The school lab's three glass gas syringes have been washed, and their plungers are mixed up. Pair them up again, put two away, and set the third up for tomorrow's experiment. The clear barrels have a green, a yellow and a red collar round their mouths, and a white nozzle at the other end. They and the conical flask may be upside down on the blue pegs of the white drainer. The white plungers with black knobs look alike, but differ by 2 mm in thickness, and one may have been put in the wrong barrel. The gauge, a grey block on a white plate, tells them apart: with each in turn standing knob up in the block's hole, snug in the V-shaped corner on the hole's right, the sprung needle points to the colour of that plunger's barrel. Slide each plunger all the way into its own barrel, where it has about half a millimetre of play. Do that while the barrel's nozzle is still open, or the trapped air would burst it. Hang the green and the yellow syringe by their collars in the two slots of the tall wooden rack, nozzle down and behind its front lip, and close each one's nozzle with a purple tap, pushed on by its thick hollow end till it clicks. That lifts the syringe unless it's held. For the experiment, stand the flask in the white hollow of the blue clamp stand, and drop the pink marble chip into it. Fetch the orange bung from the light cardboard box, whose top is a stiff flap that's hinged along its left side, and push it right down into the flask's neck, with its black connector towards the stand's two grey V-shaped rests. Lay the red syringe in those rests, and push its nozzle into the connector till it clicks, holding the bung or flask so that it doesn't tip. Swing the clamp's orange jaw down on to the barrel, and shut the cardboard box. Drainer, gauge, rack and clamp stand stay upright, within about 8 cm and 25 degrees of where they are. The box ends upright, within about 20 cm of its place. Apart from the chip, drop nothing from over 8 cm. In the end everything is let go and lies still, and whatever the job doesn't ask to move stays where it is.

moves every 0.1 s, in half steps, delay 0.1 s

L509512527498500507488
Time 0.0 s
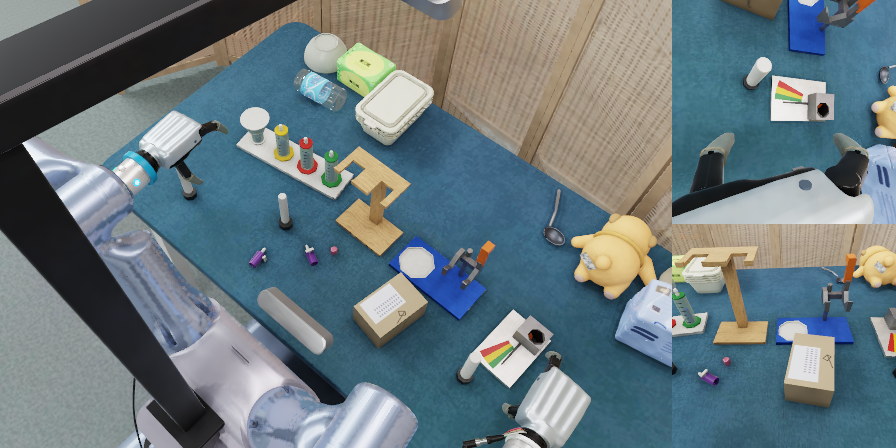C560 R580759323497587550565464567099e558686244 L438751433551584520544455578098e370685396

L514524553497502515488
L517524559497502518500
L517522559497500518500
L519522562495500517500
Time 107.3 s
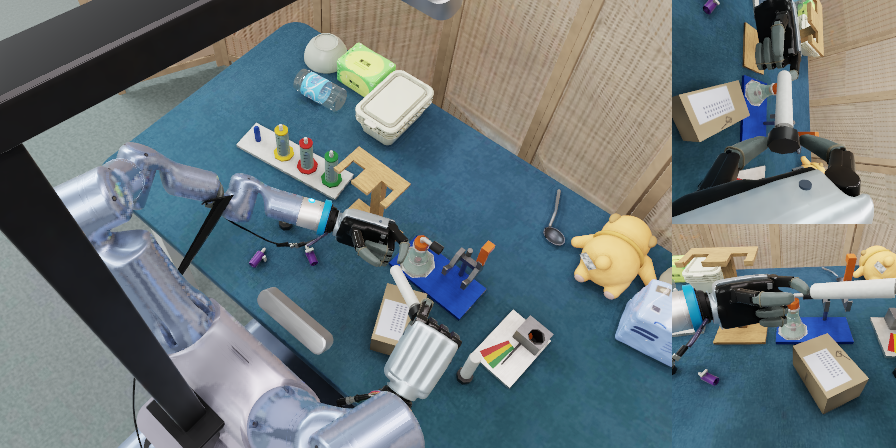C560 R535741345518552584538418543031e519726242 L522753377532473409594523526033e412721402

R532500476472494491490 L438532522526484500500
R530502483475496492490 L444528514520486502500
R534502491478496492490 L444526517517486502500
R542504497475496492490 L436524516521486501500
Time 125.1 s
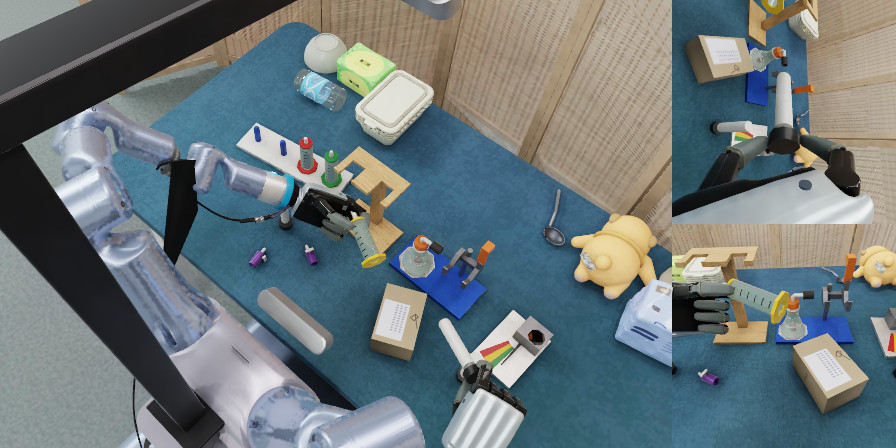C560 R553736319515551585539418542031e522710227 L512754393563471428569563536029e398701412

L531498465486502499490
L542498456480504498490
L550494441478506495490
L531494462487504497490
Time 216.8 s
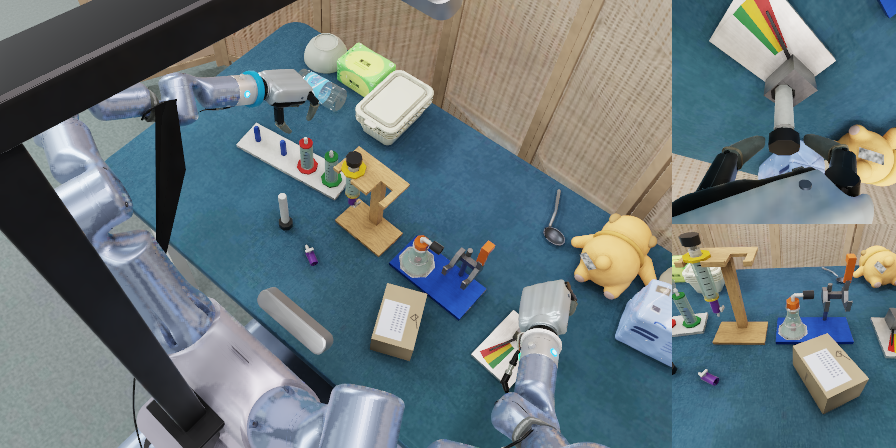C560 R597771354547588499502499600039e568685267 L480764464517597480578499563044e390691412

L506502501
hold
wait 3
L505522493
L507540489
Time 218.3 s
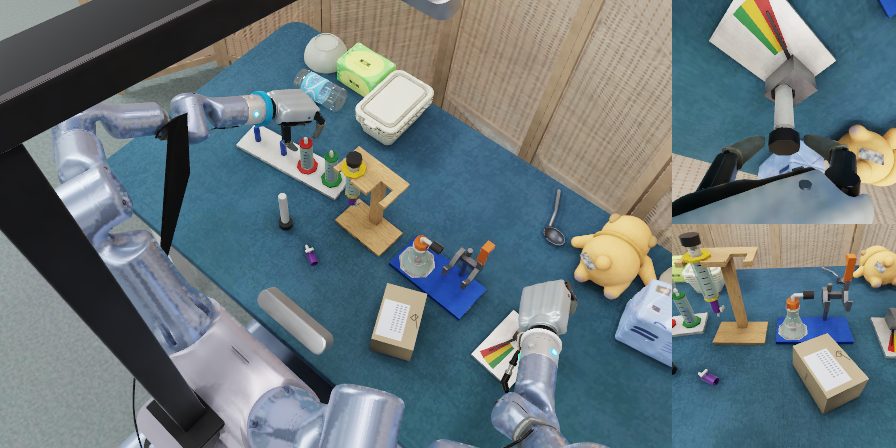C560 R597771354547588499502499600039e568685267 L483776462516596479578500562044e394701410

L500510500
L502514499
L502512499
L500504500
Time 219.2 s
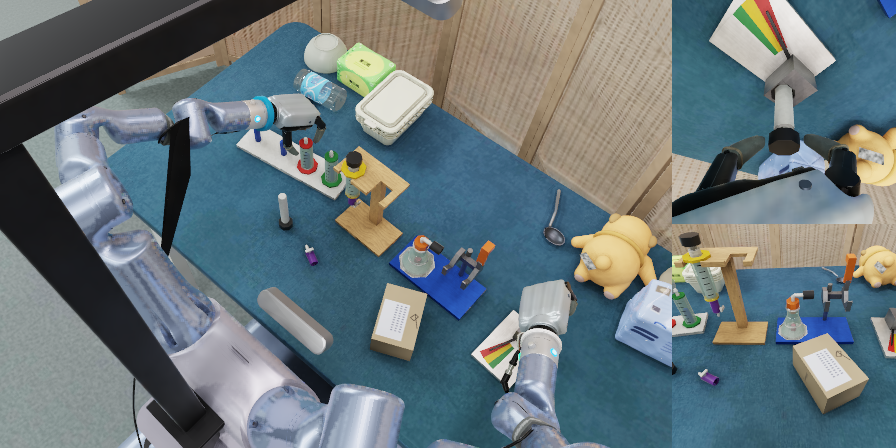C560 R597771354547588499502499600034e568685267 L483779461516597479578500562036e394703409

R500502500500500500478 L500502500500500500477
R500502500500500500477 L500502500500500500477
R500500500500500500477 L500502500500500500477
hold
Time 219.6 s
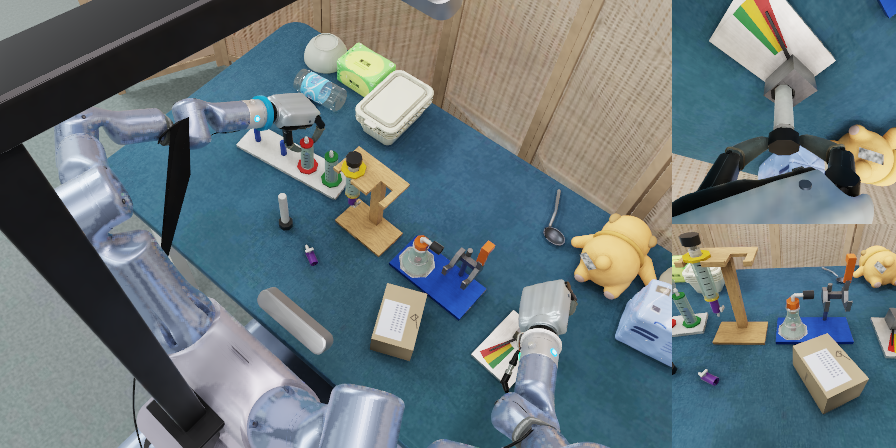C560 R597771354547588499502499600029e568684266 L483778461517597480578499562029e394703409

hold
R500474500 L499470498
R500448500 L499440498
R499436498507502502490 L499424506499498498490
R493440495513502503490 L497428505
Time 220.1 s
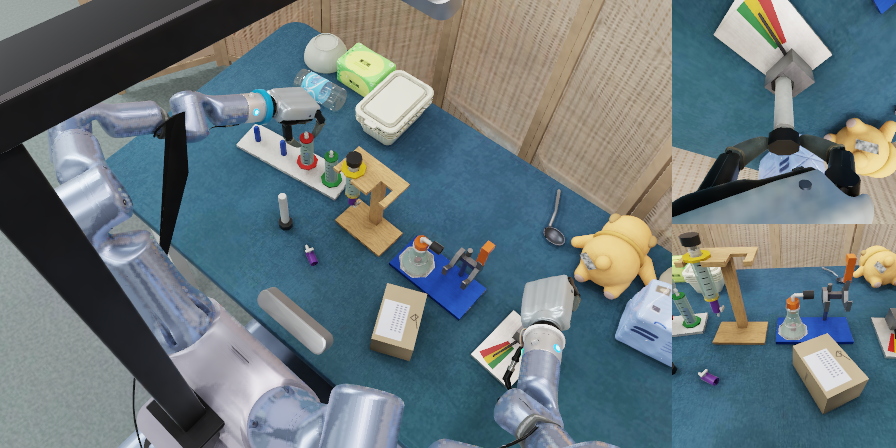C560 R596765354546589500503499600029e568680265 L484771461517596479578500562029e392698410

R473450486525502505490 L491446492485494491490
R458460477533502509490 L488462479473492483490
R446474469536500509490 L481476467471492483490
R442476467538500508490 L483474460471492480490
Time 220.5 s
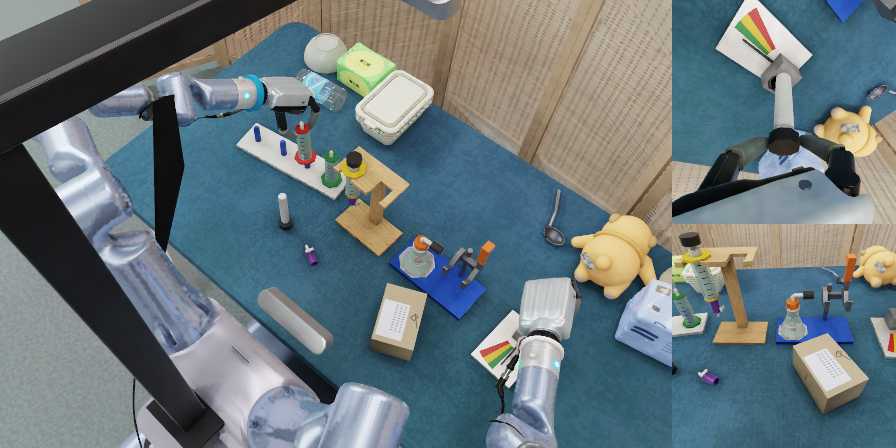C560 R590755351542589517505479598029e565680256 L481762457525591467575503566029e388687412

R443484464536502509490 L484476449471492480490
R447486463536502509490 L485480443471494483490
R453488461536500509490 L491482435469496481490
R457488460536498509490 L494484433471496480490e473494483
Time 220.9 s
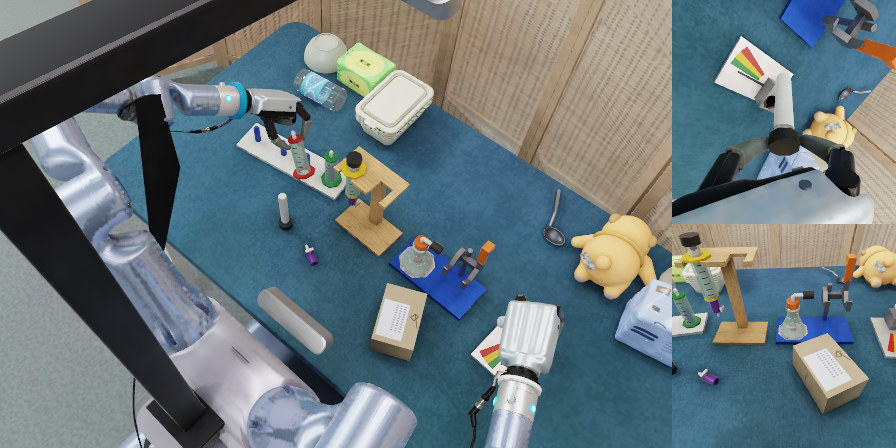C560 R579751344536584540508455589029e558689246 L479758446539577449572508568029e384680410

R474494477521500504490 L497490458483498488490e480504485
R476492473520500502490 L503492459484500490490
R470484463529498507490 L509486441476498483490
R476492468522498505490 L505492452481500489490
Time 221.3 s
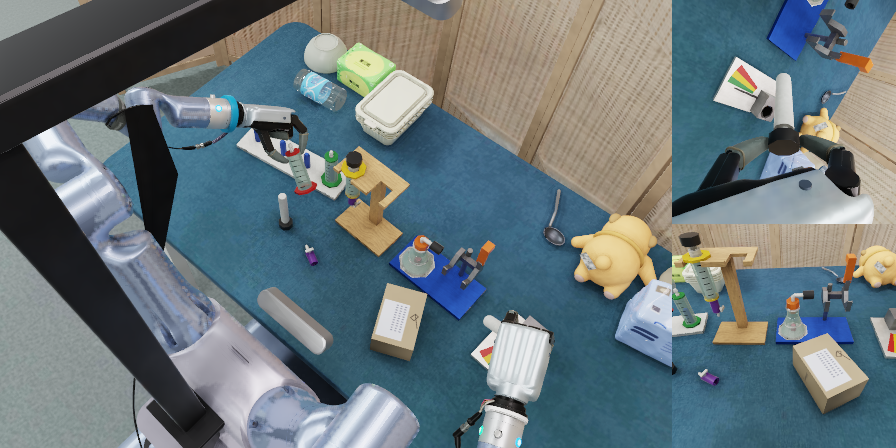C560 R573749337531576556509439578029e553697242 L479756435548563439572512568029e381680408

R474486467522498505490 L511494453481500489490
R468476457528498506490 L519490441476500486490
R473482463522498505490 L517492448477500488490
R471480464522496505490 L519494451480500488490
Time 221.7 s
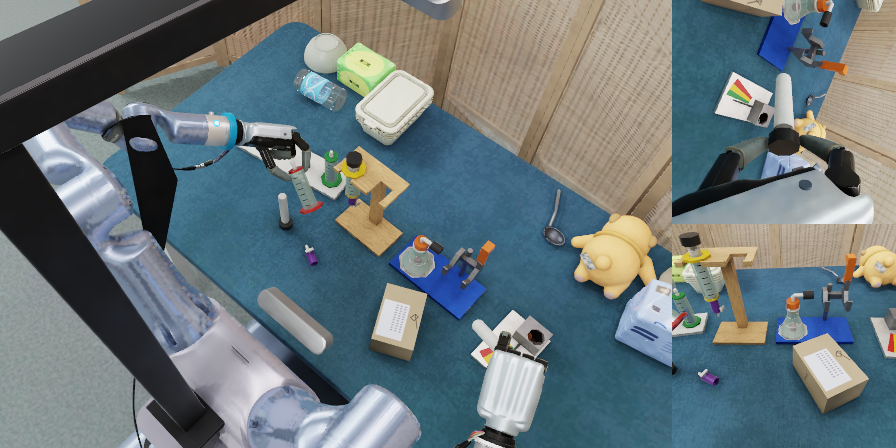C560 R567745330527567569511426567029e547704239 L481755424552549430573517566029e380681407

R464472455528496506490 L530492442476502486490
R467476460522498505490 L527492445477502488490
R467476465522496505490 L531494449480504491490
R462474466526496507490 L540494445474504490490
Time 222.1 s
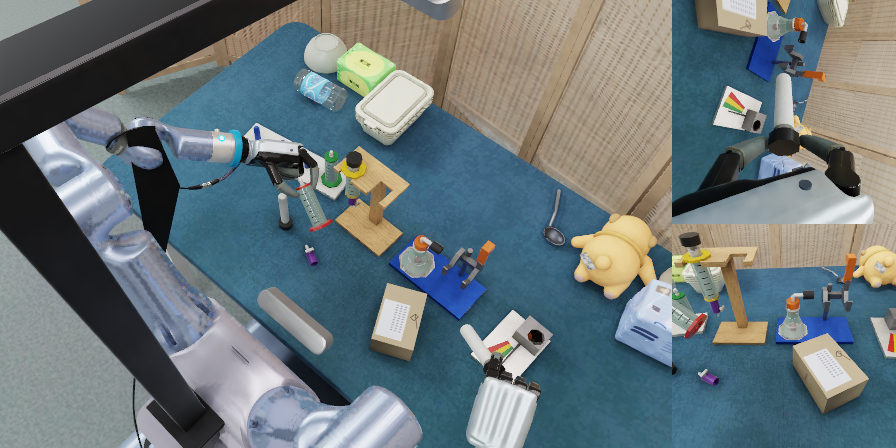C560 R561740321523555581512416553029e542708238 L485755414555533423575522563029e381685407

R465478472523496507490 L540492447477504490490
R471488493518496506490 L539494450478504489490e516538500
R478496510515498503490e467534506 L544494446474504490490e520542502
R478500518514498504490e465536508 L544496446478506492490
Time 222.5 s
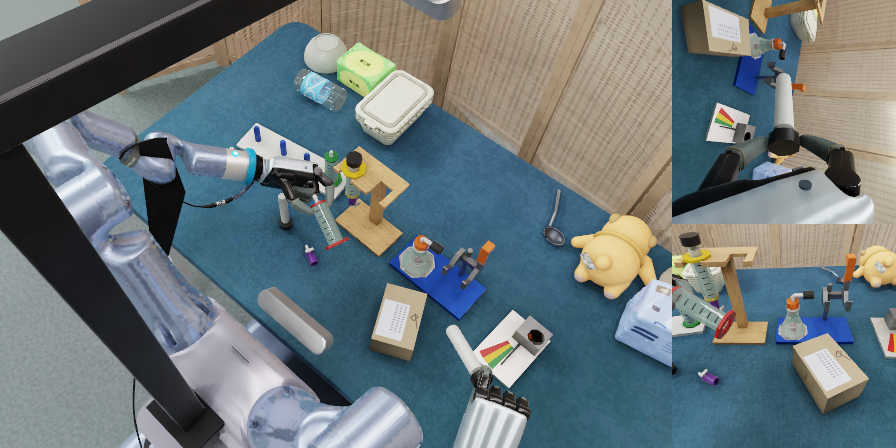C560 R554736318518543589514410541029e537714238 L493754403554515417578528556029e385691409

R490502510507500502490 L547496449479506494490
R497502503 L548496448477506493490
L549494450477506493490
L551494451475506495490
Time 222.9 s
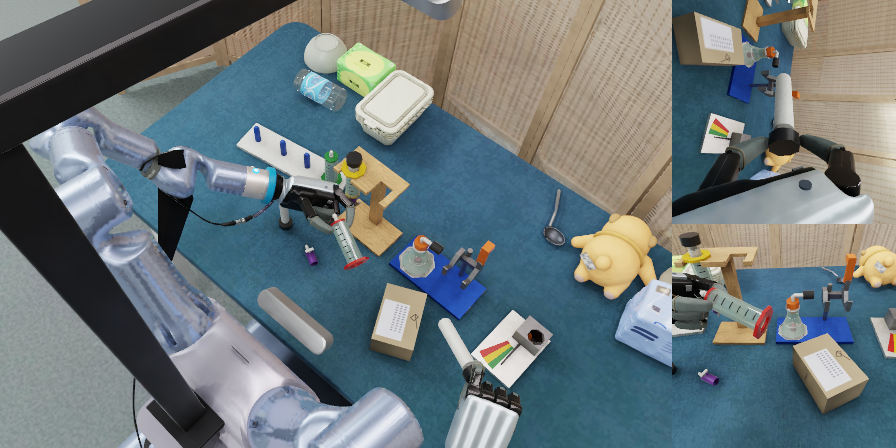C560 R552737320517539590515408537029e533718239 L503754393551499414581533548029e393699410

Re481502489 L553494452475506495490
Re478504489 L553494452476506496490
L553494452476506496490
L556494452475506497490
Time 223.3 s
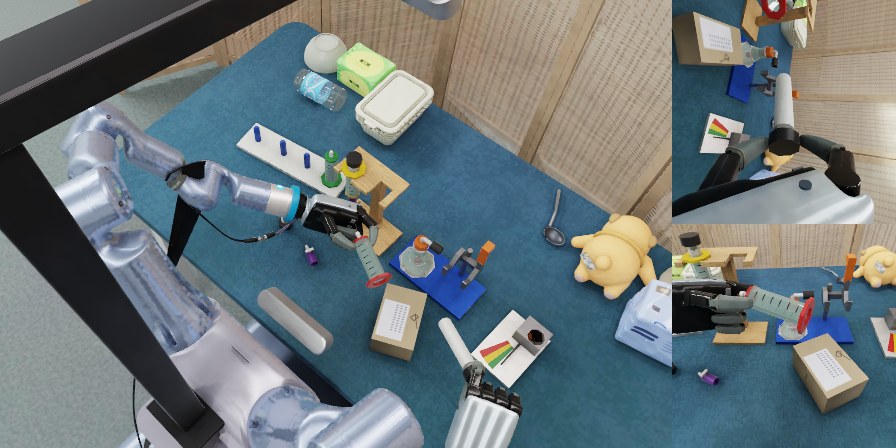C560 R552737319517539591515408536029e531718238 L513754383548482414584539539029e403704412

L553494454476506496490
L554492456476508496490
L553492457476508499490
Re481502492 L550490460480506498490e551524487
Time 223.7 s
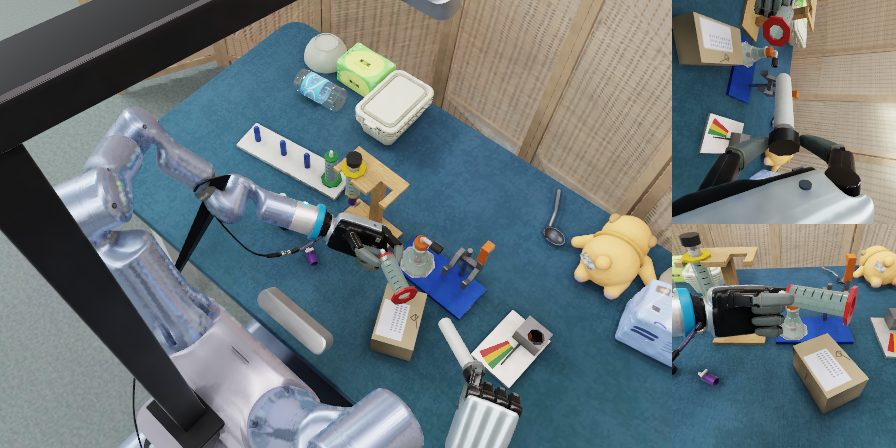C560 R552737319517539591515408536029e531718238 L524753375544466417585544527029e416709412

Re481502492 L530494473487504497490e527522486
L524496478490504498490
L526494484489502499490
L525492480489502499490
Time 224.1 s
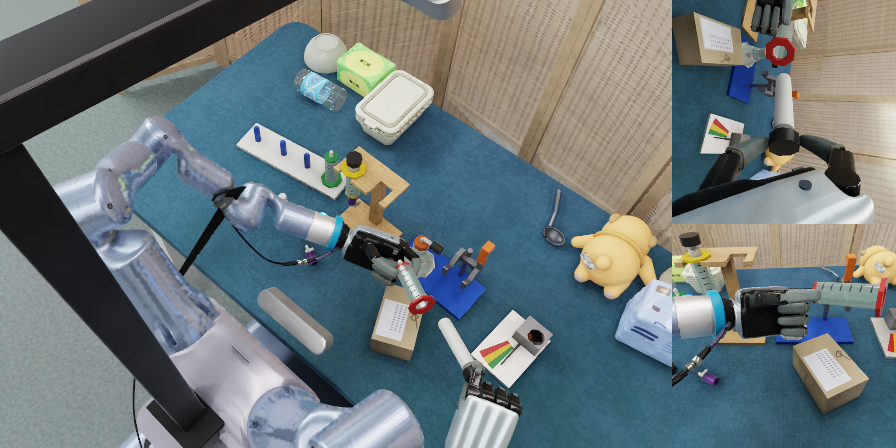C560 R552737319517539591515408537029e529718237 L531753369542458420586546521029e424712410

L519494485489502499490
L516494487492502499490
L512494490494502499490
Re485502494 L512494490494502499490
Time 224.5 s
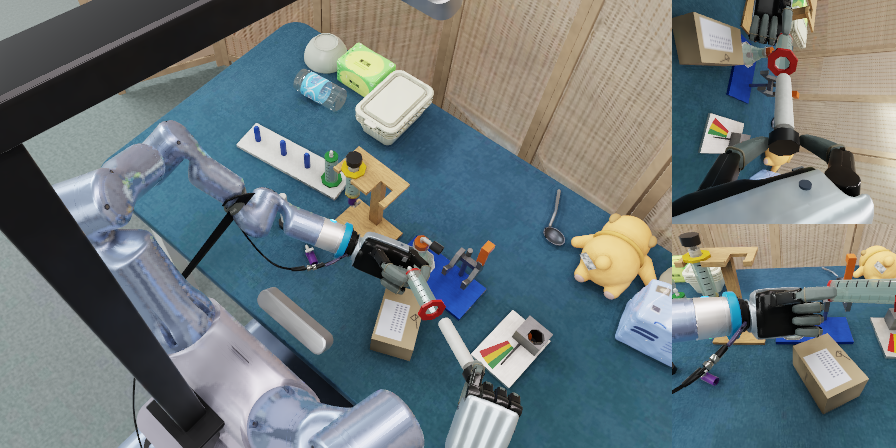C560 R552737319517539591515408537029e529718237 L534753367541453422586547517029e428713408

Re483502495 L511496491494500499490
L511494491493500498490
L511494494493500498490
L506494495
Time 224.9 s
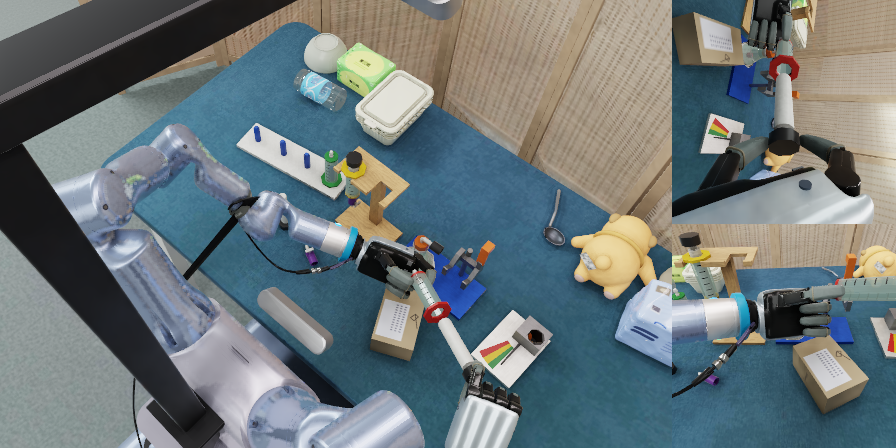C560 R552737319517539591515408537029e527719236 L537752365541450424586548514029e431714407

L503496497
L500496500
L500496500
L500496500
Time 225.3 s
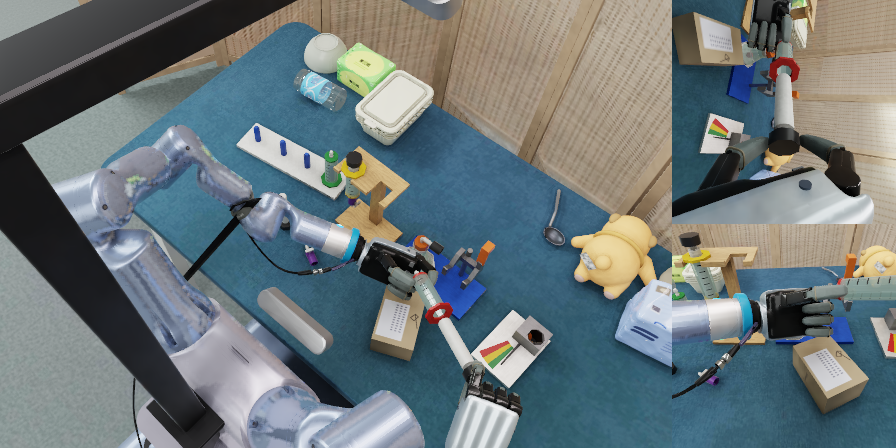C560 R552737319517539591515408537029e527719236 L537752365540449424587548514029e432714407

L500494500
hold
hold
hold
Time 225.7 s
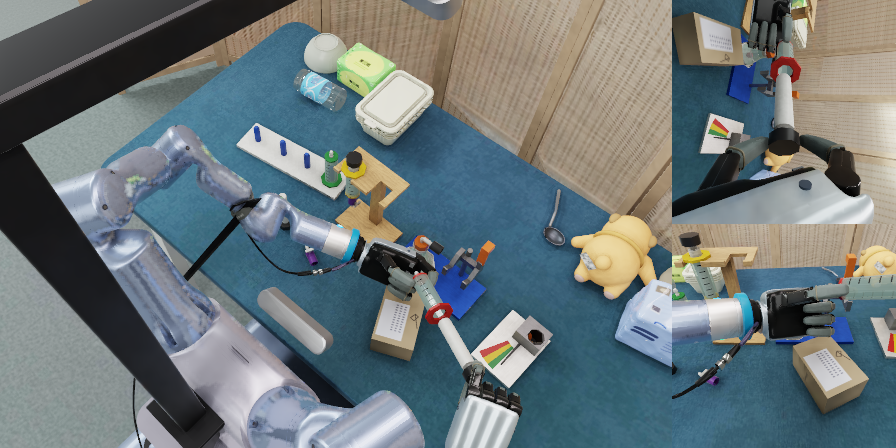C560 R552737319517539591515408537029e527719236 L537752364540449424587548513029e432714407

hold
R496502508
R491504515502502499490
R493502513
R494502512
